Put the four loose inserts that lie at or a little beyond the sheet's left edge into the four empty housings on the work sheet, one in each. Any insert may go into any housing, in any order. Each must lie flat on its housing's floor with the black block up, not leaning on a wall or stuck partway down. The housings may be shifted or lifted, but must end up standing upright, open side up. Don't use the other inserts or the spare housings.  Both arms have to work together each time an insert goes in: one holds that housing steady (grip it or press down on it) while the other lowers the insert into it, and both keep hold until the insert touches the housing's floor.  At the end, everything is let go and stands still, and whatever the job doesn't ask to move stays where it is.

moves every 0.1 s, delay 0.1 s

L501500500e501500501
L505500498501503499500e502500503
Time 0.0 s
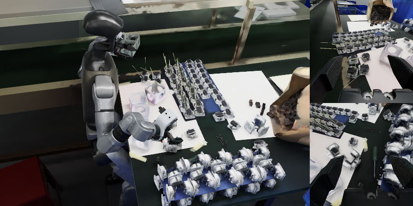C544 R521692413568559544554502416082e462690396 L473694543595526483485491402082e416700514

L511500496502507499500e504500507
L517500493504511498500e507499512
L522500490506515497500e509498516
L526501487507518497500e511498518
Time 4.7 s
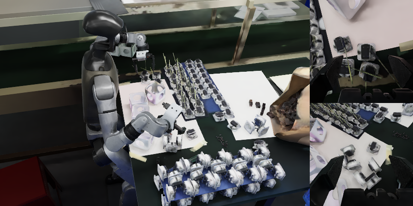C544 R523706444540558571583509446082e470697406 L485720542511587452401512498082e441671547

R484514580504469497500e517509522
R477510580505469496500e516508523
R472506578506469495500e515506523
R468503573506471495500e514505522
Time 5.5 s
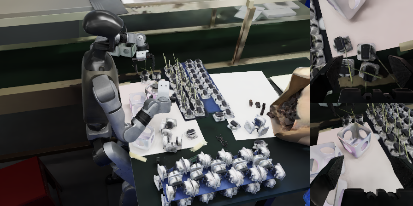C544 R506710486498549587600503501082e478700418 L485720542511587452401512498082e441671547

R481496523504489497500e504500508
R489495513503494499500e503500505
R495494507502497499500
R497493505502498499500
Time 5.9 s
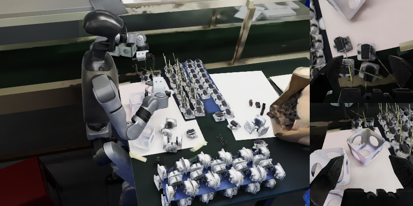C544 R502711490492549587600501509082e479700421 L485720542511587452401512498082e441671547

R497493505502498499500
R497494505503498499500
R497494505503498499500
R498494504
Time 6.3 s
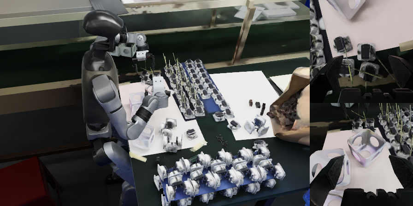C544 R502710491491547588599501510082e479700421 L485720542511587452401512498082e441671547

R499496502
R499498501
hold
hold
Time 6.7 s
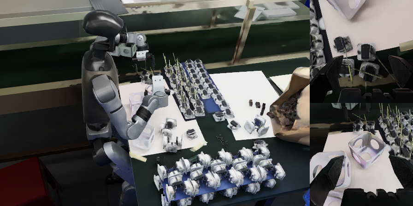C544 R502709491490547588599500511082e479700421 L485720542511587452401512498082e441671547

hold
R500501500500500500460 L500501500501500501460
R500502501500500500460 L500502500501500502460
R501504501500500500460 L500506499504499503467
R501506501499500501460 L499510498505498505487
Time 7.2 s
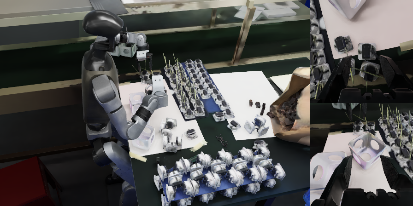C544 R501709492490546588599500511038e479700421 L486720542510588454401511498041e441671547

R502508501499501501462 L499513496507498507500
R501508502499501500477 L499515497508497509500
R502508502 L500516496507498508500
R502508501 L499516496506498507500e507499500
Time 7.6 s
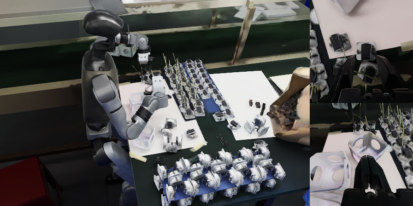C544 R501711492490546588599500511000e478701422 L486724541504592462400503496037e442671547

R502507501 L498511497504499505500e505497500
R502507500 L496510499503500504500
R502508500 L497510497501500504500
R501508500 L499508498502500502500
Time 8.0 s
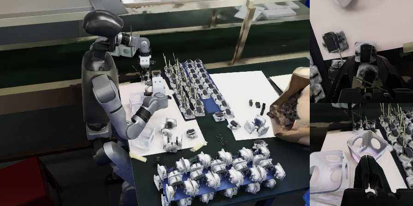C544 R502713493490546588599500511000e478701422 L486727540501594466400499495037e444671547

R501508500 L499507499502500502500
R501508499 L498506499
R501508499 L498505499501500502500
R501507500 L499505498
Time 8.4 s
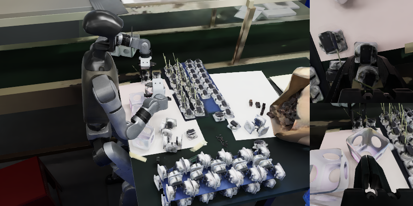C544 R501715493490546588599500511000e477701422 L486728540499595468400498495037e444671546

R501507499 L499505498
R501507498 L499503498
R501507498 L499502499
R501507498 L500502499
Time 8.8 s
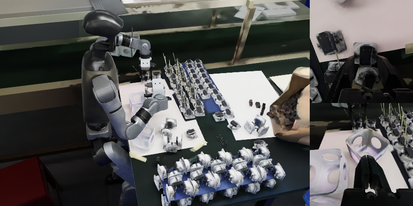C544 R502715494490545589599499512000e477702422 L486729540499595468400497495037e444672546

R501507497497501501500 L500502499
R501507497497501501500
R501506497497501501500
R501506497497501501500
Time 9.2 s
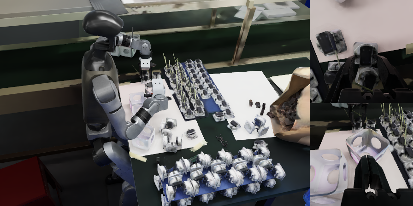C544 R502715494490545589599499512000e477702422 L486729540499595468400497495037e445672546

R501506497497501501500
R501506497 L499501499501500501473
R501506497 L499500499500500501473
R501506497 L498500500500500501484
R501506497 L499499501500500500489
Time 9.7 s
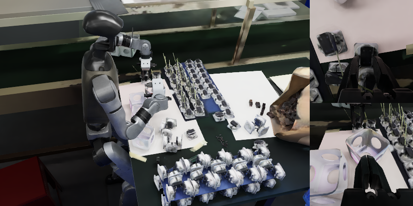C544 R502715494490545589599499512000e477701422 L487729540499595468400497495022e444672546

R501506497 L499493501497500498489
R501506497 L498488502494500495489
R501506497 L499476502488500491490
R501506497 L503467502485500486490
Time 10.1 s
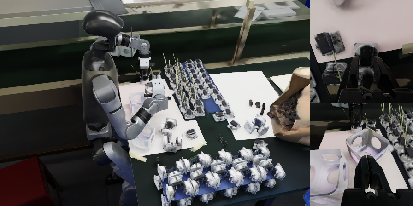C544 R502715494490545589599499512000e477701422 L484727540501593463400499495022e443671547

R501506497 L506463499483502483490
R501506497 L507464496483504482490
R501506497 L508465492484506481490
R501506497 L508466490485507481490
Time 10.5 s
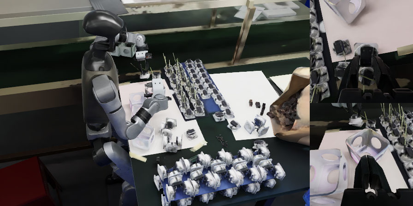C544 R502715494490545589599499512000e477701422 L485717539514583445401516498022e440668547

R501506497 L508462486488509481490e499491501
R501506497 L509459484489510481490e500487501
R501506497 L506465486493509485490
R501506497 L505473487493506489490
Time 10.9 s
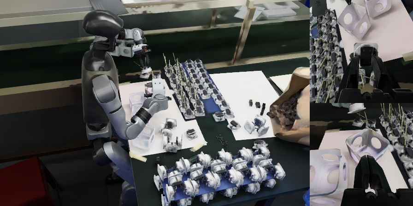C544 R502715494490545589599499512000e477701422 L487707535523572434406535505022e440666547

R501506497 L503484493497503494490
R501506497 L502490497498501496490
R501506497 L502494500
R501506497 L503494501
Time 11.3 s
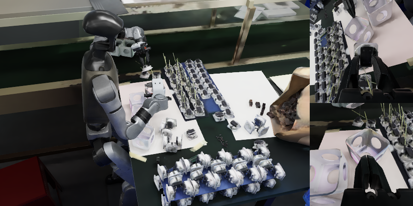C544 R502715494490545589599499512000e477701422 L487704533524569431408539507022e439665547

R501506497 L503495501
R501506497 L503495501
R501506497 L502496501
R501506497 L501497501
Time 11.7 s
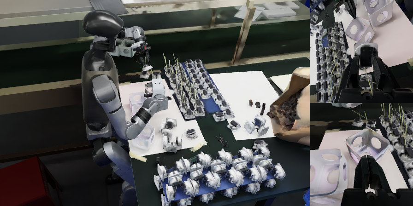C544 R502715494490545589599499512000e477701422 L488703533525568431409540507022e439665547

R501506497
R501506497
R501506497
R501506497
R501506497 L501502496500502501490e502501500
R501506497 L503505486501506502490e506504500
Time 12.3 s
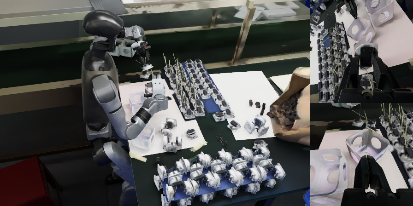C544 R502715494490545589599499512000e477701422 L488702533525568431409541507022e440665547

R501506497 L505510473503512505490e512507500
R501506497 L505515462507518506490e518509499
R501506497 L508515457512522505490e524509498
R501506497 L508514457518524502490e527507496
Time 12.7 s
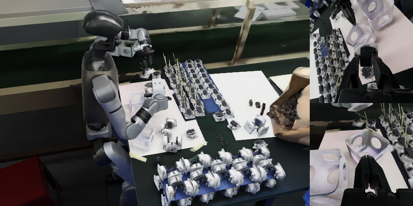C544 R502715494490545589599499512000e477701422 L493704521509574434412537530022e447667547

R501506497 L510511460521523499490e529505495
R501506497 L510508468522520495490e527501494
R501506497 L510505476519516493490e523499494
R501506497 L507503485514510494490e516499496
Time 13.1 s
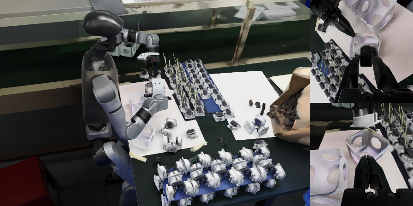C544 R502715494490545589599499512000e477701422 L498705510501587451424533556022e454668546

R501506497 L504503492508505497490e509500497
R501506497 L501502497504502499490
R501506497 L501501498
R501506497 L501500498
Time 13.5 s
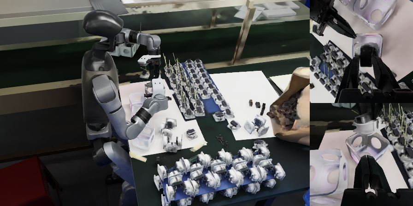C544 R502715494490545589599499512000e477701422 L499705510501589455425531559022e456667545

R501506497 L501500498
R501506497 L501500498
R501506497
R501506497
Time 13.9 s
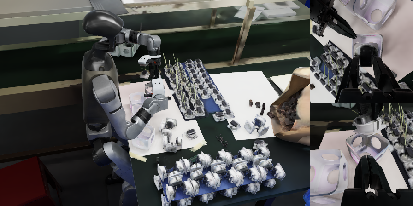C544 R502715494490545589599499512000e477701422 L499705509501590456426531560022e457667545

R501506497
R501506497
R501506497
R501506497 L501511498503500503490
R501506497 L502522496506501507490
R501506497 L503530496509500509490
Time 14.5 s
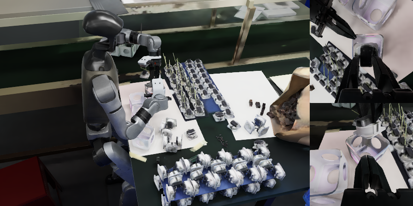C544 R502715494490545589599499512000e477701422 L499708508498591458427527562022e459669544

R501506497 L503532499510499510490
R501506497 L502531501510499509490e518502490
R501506497 L501529502510499509490e517500490
R501506497 L499528503509499509490
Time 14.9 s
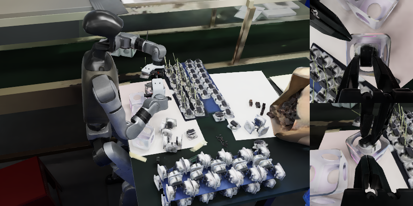C544 R502715494490545589599499512000e477701422 L501717507488594468425513565022e465672540

R501506497 L498526501507499508490
R501506497 L500520503506499506490
R501506497 L501515504505499504490
R501506497 L501512503504499503490e508495496
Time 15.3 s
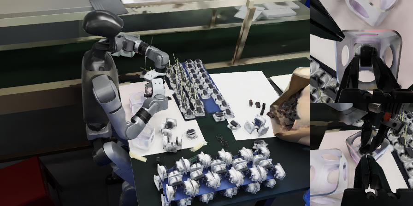C544 R502715494490545589599499512000e477701422 L501725506480595475424501564021e469673537

R501506497 L500509502503500502490e507493497
R501506497 L498508501502500502490
R501506497 L497508500
R501506497 L500504499
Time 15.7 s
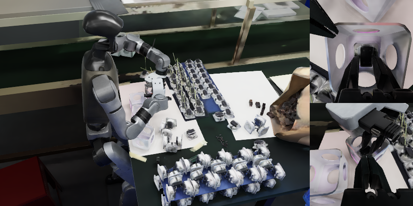C544 R502715494490545589599499512000e477701422 L500728507479595477424498565021e471672536

R501506497 L500505500501500501490
R501506497 L500506501
R501506497 L500506500501500502490
R501506497 L500505501e504496498
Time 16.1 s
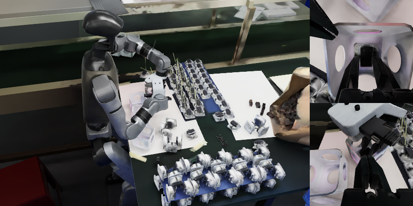C544 R502715494490545589599499512000e477701422 L501728506477595478424497565021e472673536

R501506497 L499504500e503495499
R501506497 L497505501
R501506497 L497504501
R501506497 L497504501
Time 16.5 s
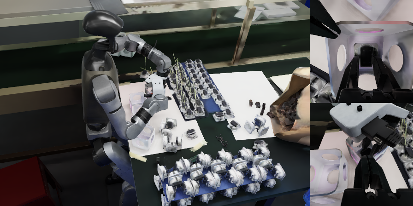C544 R502715494490545589599499512000e477701422 L501728506478595478424497565021e473672535

R501506497 L497504501
R501506497 L497504501
R501506497 L497504501
R501506497 L497504501501499501514
R501505497 L497504501501499501508
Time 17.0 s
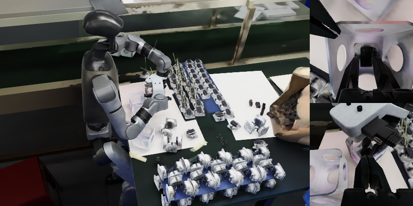C544 R502715494490545589599499512000e477701422 L501729506478595478424497565023e473671535

R500499495498500501500 L498496501499499500505
R498493494 L500489500498499498500
R492482484498494501500 L500473500494499495500
R486471477500489501500 L502459499490500491500
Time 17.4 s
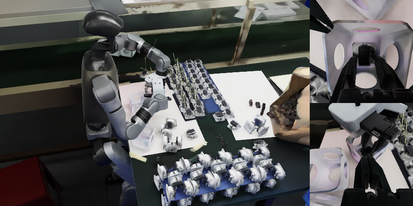C544 R500712490487548587599500515000e478700419 L501724508481595476423501564029e469668538

R479465470501484500500 L501451498487500488500
R475465468502482500500 L499449495486502487500
R480472474502485500500 L499459494488502489500e483479511
R485478481502489500500 L500469494490502492500e488484506
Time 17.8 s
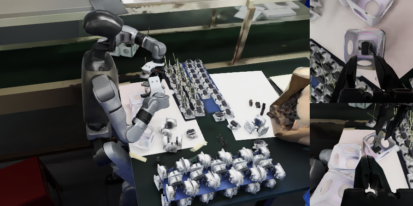C544 R494702480471547583595500532000e480697413 L501709508495593464425520563029e464662543

R492487490501494500500 L499485495494501497500
R497494495e503494493 L498495497497500500500
R500497499e502495495 L500498498
hold
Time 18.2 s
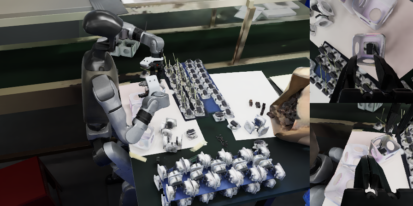C544 R492700478468547582593500536000e481695411 L500706508496592461426523563029e462660544

hold
hold
hold
hold
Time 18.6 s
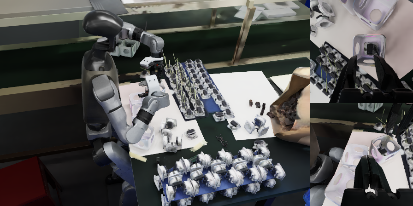C544 R492700478468547582593500536000e481694411 L500706507496592461426523563029e462659544

hold
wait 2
L503501502500497500500e499502500
L510504510500489501500e498506501
L518509522501477504500e497512501
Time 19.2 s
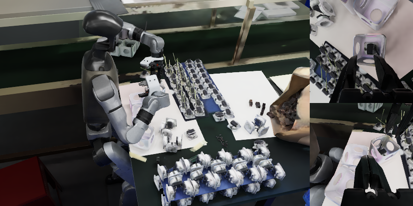C544 R492700478468547582593500536000e481694411 L501707508497592460423523559029e461661544

L524513535501465507500e495517501
L523516546501456510500e493520502
L517518553500451513500e490521502
L507520555498450515500e489521501
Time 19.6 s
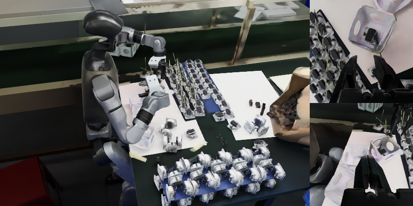C544 R492700478468547582593500536000e481694411 L506713521503592460402511517029e459667544

L498519552497453515500e488519501
L493515543497461513500e489514501
L494509529498473509500e493509500
L497504515499487504500e497504500
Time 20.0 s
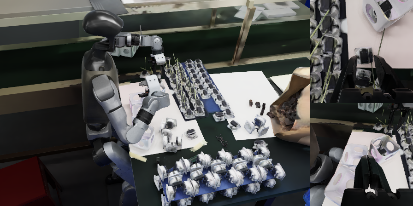C544 R492700478468547582593500536000e481694411 L503719535508590458405493468029e456672544

L499501506500495501500
L499500502
L499501502
L498501501
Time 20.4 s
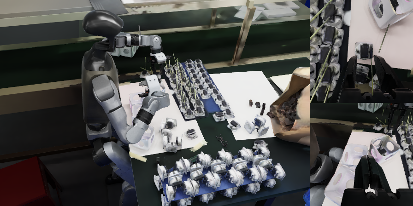C544 R492700478468547582593500536000e481694411 L503720536509590458407492464029e455673544

L498501501
hold
hold
hold
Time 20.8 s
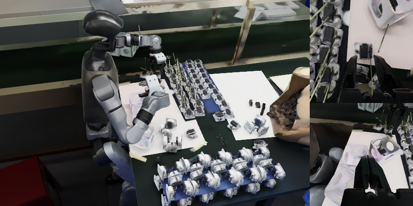C544 R492700478468547582593500536000e481694411 L503720536509590458407492465029e455673544

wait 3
R499507501 L500502500501500500507
R499514502 L501505499502500500507
R498524503 L501510498504500499505
R499527503 L500513497504501499500
